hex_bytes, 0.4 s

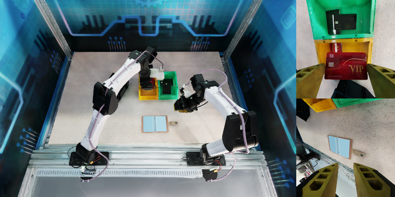R 166 824 407, -55 83 -4, 83 55 6, 29. L 11 814 594, 23 96 18, -1 18 -98, 84. Camera 942, 0 87 50, 100 -1 0

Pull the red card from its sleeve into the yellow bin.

7F180C80A7F97F1804AE07D477493E7FD7FF80E272
